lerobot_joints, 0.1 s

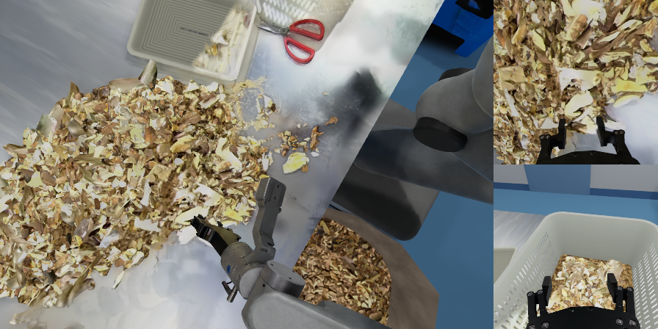R joints -6 12 34 -125 1 48 49, 459 -337 312, 93 25 -29, 26 -97 1, 71. L joints 44 52 -34 -109 25 -3 -53, 325 472 108, 53 -5 -85, -85 -9 -52, 39. Camera 298 376 768, 4 -7 -100, -86 -50 1
{"right_j1.pos": -6.1, "right_j2.pos": 12.0, "right_j3.pos": 34.0, "right_j4.pos": -125.3, "right_j5.pos": 1.2, "right_j6.pos": 48.1, "right_j7.pos": 48.9, "right_grip.pos": 100, "left_j1.pos": 44.3, "left_j2.pos": 52.1, "left_j3.pos": -34.4, "left_j4.pos": -109.2, "left_j5.pos": 24.8, "left_j6.pos": -2.6, "left_j7.pos": -53.0, "left_grip.pos": 55}

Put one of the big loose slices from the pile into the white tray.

{"right_j1.pos": -6.1, "right_j2.pos": 12.0, "right_j3.pos": 34.0, "right_j4.pos": -125.3, "right_j5.pos": 1.2, "right_j6.pos": 48.1, "right_j7.pos": 48.9, "right_grip.pos": 100, "left_j1.pos": 44.8, "left_j2.pos": 51.3, "left_j3.pos": -36.2, "left_j4.pos": -110.7, "left_j5.pos": 24.1, "left_j6.pos": -2.7, "left_j7.pos": -53.6, "left_grip.pos": 0}
